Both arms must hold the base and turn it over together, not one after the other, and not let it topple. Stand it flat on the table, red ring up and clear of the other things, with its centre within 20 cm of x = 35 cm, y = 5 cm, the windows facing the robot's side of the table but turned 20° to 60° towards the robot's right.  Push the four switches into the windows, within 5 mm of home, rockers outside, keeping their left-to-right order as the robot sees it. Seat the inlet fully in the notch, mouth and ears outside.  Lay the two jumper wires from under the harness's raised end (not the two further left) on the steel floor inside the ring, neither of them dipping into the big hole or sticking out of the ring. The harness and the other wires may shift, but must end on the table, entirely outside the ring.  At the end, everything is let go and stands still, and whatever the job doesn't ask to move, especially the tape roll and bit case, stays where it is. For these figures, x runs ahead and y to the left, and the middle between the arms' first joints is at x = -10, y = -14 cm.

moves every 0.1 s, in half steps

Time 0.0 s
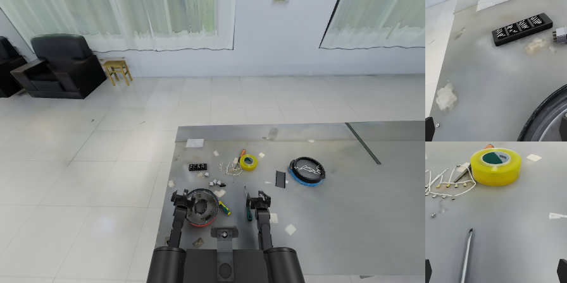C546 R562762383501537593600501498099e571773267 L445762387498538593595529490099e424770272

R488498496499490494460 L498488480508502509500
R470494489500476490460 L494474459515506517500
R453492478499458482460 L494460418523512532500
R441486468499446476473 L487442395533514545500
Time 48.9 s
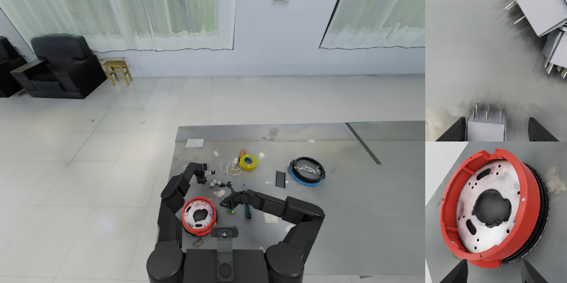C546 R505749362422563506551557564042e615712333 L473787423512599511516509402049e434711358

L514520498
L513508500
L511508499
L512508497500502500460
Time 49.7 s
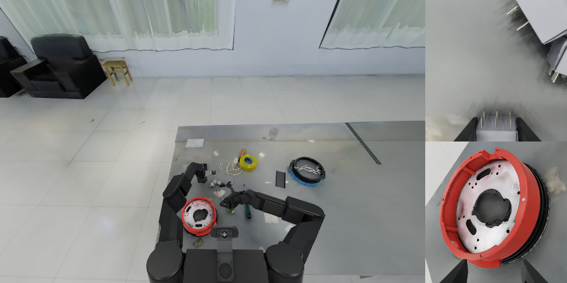C546 R505749362422563506551557564042e615712333 L474788424512599511515509402030e437711358

L507504498500502500471
L502504497
L501504496
L501504496
L501504496
L501504496
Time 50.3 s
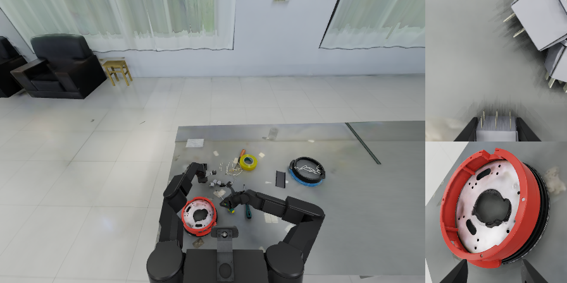C546 R505749362422563506551557564042e615712333 L475788423512599511515509401030e437711358

L498504499
L497504498
L497504498
L497504498
L500504497
L498504499
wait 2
L497502498
L498496499
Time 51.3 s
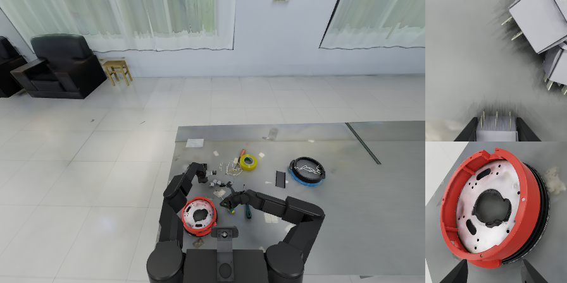C546 R505749362422563506551557564042e615712333 L475788423512599511514509401030e437711358

L501488498
L500472500
L498456503
L498450512
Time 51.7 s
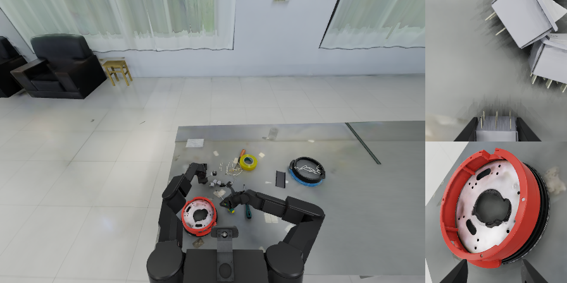C546 R505749362422563506551557564042e615712333 L475787421510599508514507401030e435712357

L501448518505500497490
L500460516505486497490
L497466513505472497490
L495474503504458495490
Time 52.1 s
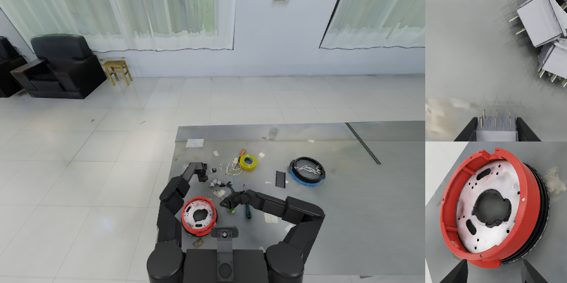C546 R505749362422563506551557564042e615712333 L474783422508599511530508405030e431715355

L494484495502444494490
L501480496503442493490
L504470498506442492490
L506464502506442492490
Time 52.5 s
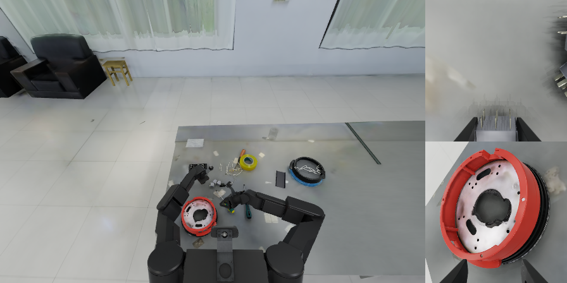C546 R505749362422563506551557564042e615712333 L472784419504599513569507428030e426726349

L502466501506442492490
L497472500505442494490
L501474498504442495490
L504476501505442494490e510506500
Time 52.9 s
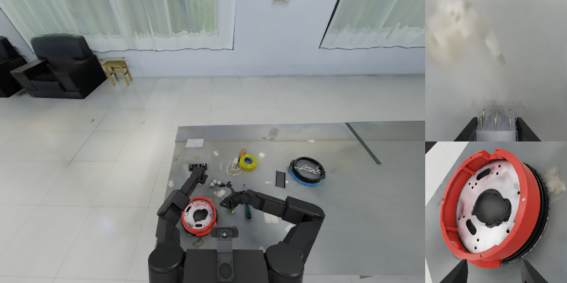C546 R505749362422563506551557564042e615712333 L468783418498599514595506469030e426733344

L519474502506444492490e519498508
L516474500505444497490
L514476501504442495490
L518484497501444493490
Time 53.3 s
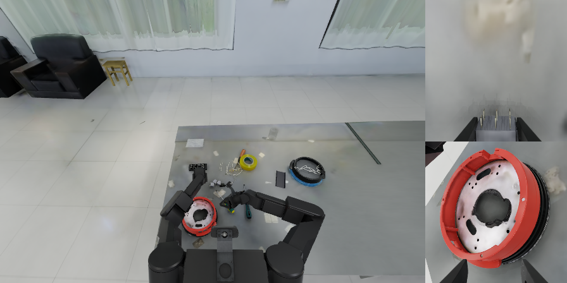C546 R505749362422563506551557564042e615712333 L468782416494599514600505508030e430735345

L511486499502442494490e532486518
L506486502502438494490e530478524
L498484506501440498490
L504474514504442498490
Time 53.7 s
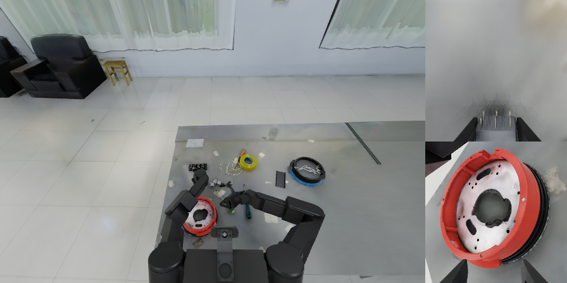C546 R505749362422563506551557564042e615712333 L467785412490599509583504556030e436735346

L507474511504442495490
L506492512502462497490e529478521
L506508515502480497490e523486513
L502504517503492500490
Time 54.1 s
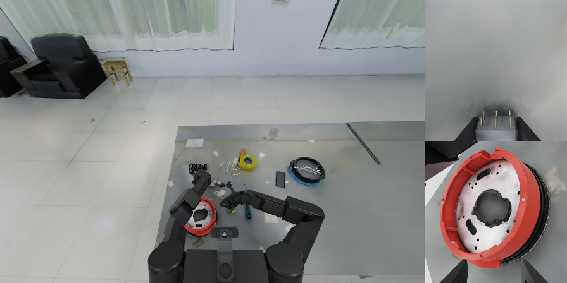C546 R505749362422563506551557564042e615712333 L466788412488599507567503574030e441734348

L510502513
L511496512
L511498506
L510498503500500497517
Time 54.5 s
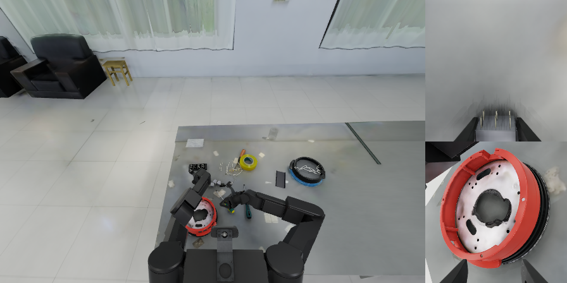C546 R505749362422563506551557564042e615712333 L466788413488599508566502575030e443734348

L510498503500500497517
L510498500500500497516
L512496504
L500500500500500500500
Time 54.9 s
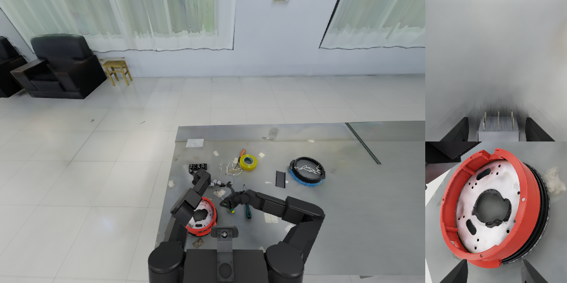C546 R505749362422563506551557564042e615712333 L466788413487599508566502575045e443734348

L500500500
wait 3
L503496500
L503490500
L502478501
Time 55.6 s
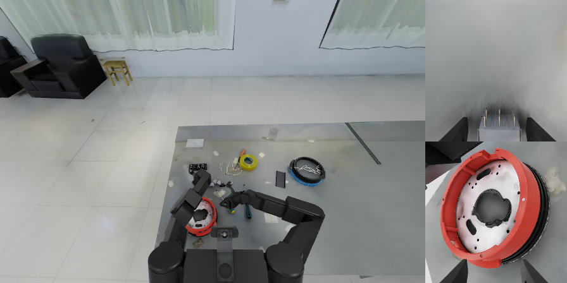C546 R505749362422563506551557564042e615712333 L466788412487599507566503575046e442734348

L501464506
L497446510
L491428518506502499500e463440530
L486424530512502502500e465434531
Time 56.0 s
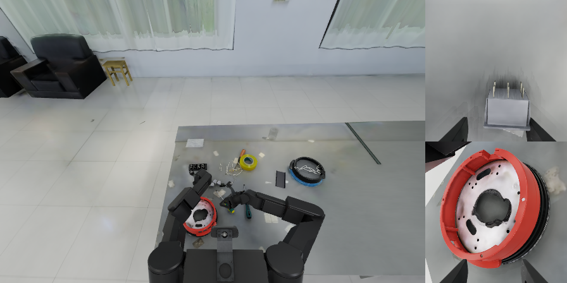C546 R505749362422563506551557564042e615712333 L468786408490600501566505575046e440731350

L484426536513504506500
L495452522508514499500
L499470514507526498500
L493474512508542496500
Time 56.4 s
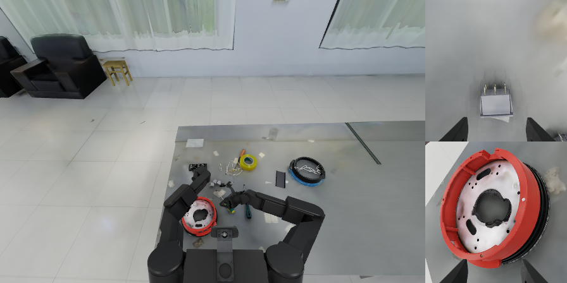C546 R505749362422563506551557564042e615712333 L467778413489599509576502565046e434725352

L491480508508556493500e432484489
L492480507509560492500e426476487
L483468515514562498500
L493466512512562494500
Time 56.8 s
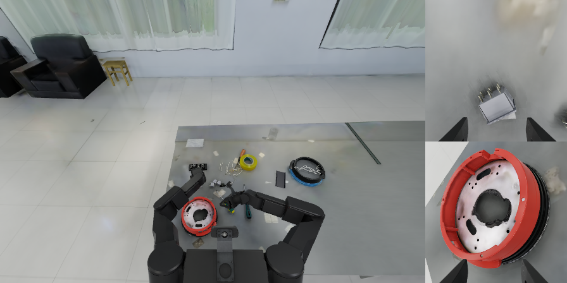C546 R505749362422563506551557564042e615712333 L466778413500599514597497526046e422724348

L495470509511560493500
L492478507508558493500
L487480507507558495500e449460493
L485476509509558495500e454452497
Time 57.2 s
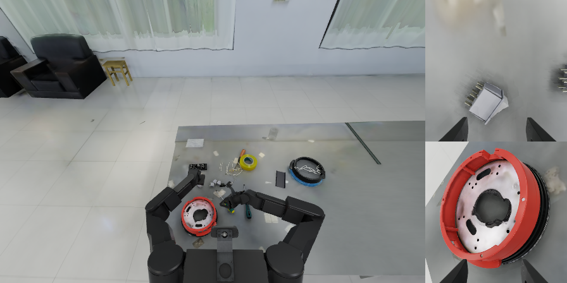C546 R505749362422563506551557564042e615712333 L467779411513598513597490479046e413721345

L479466517513558500500
L484458523511556496500
L485466522509556495500
L478474521509554495500
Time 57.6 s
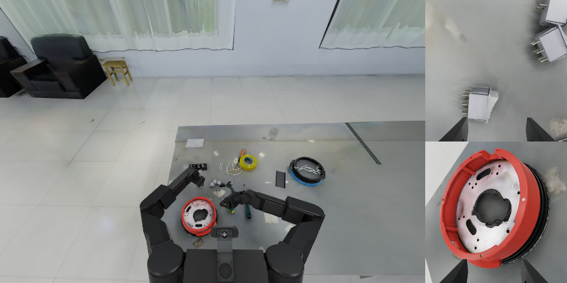C546 R505749362422563506551557564042e615712333 L469776410524597510576488436046e409715346

L471474523510552497500
L472472526510552497500
L476468527510554497500
L480470528510554497500
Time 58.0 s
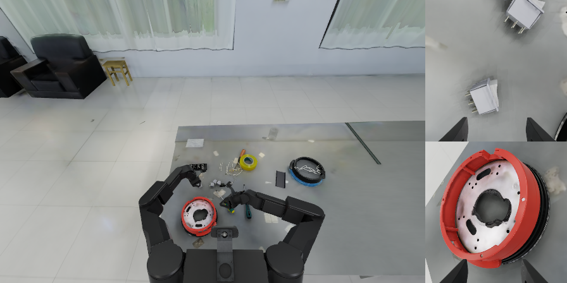C546 R505749362422563506551557564042e615712333 L465775410531595501541488409046e410709349

L492472527510554497500
L498472524508556496500
L494472526508554496500
L495470529507552495500
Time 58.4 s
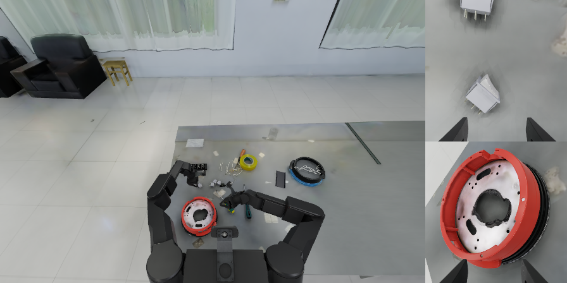C546 R505749362422563506551557564042e615712333 L462776410530595490496491400046e421702356

L502462527507552491500
L517450524507556485500
L506454518511570499500e583408531
L504466508509572502500e571432521
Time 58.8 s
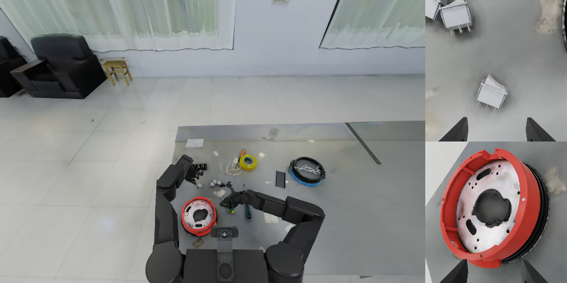C546 R505749362422563506551557564042e615712333 L462772413534592481458497409046e435691362

L500480503508566506500
L501498508506542502500
L503512512504522501500
L507512521504510501500
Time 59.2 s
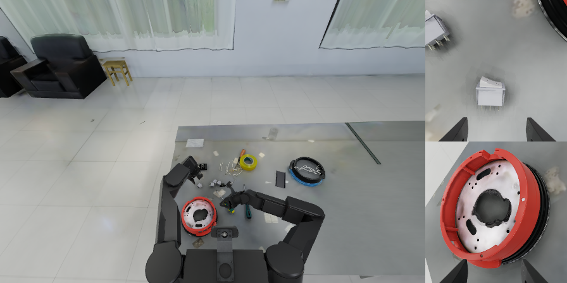C546 R505749362422563506551557564042e615712333 L462774413528593475436499423046e442689363

L503516515
L499504514
L502490514
L503482515
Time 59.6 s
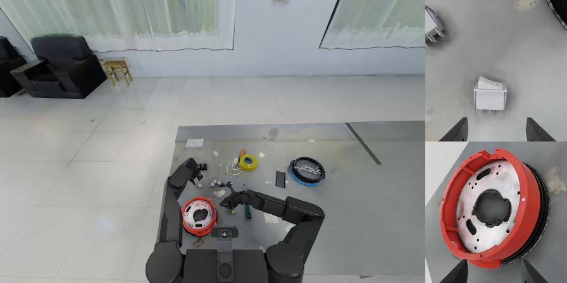C546 R505749362422563506551557564042e615712333 L462778414528593475436498424046e447693363

L506482512
L507482511e496490502
L507482511
L512486507
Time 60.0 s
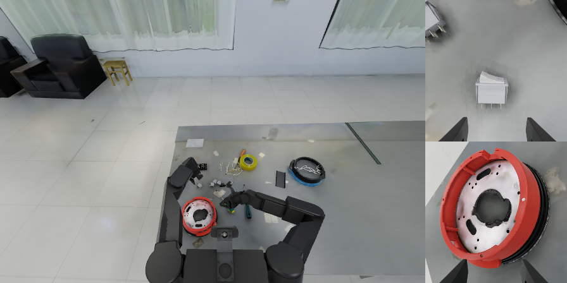C546 R505749362422563506551557564042e615712333 L462777415526593475435498424046e446693363

L505492504
L502492504
L502492504
L502492504
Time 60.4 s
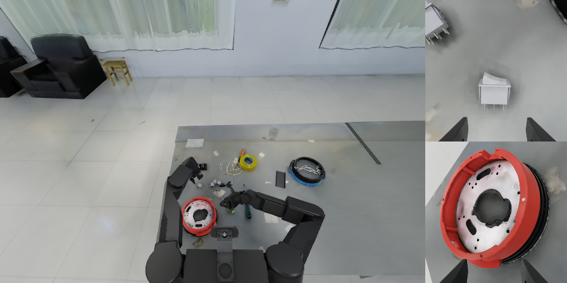C546 R505749362422563506551557564042e615712333 L462777415527593476435499424046e446692363

L503496502
hold
hold
hold
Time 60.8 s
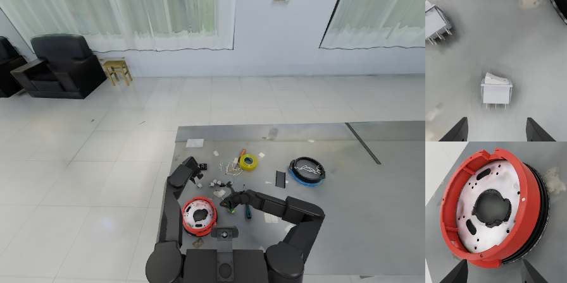C546 R505749362422563506551557564042e615712333 L462776415527593476435500424046e446692363

L504514495503502500500
L509526489504504498500
L511534480501504496500
L501538480
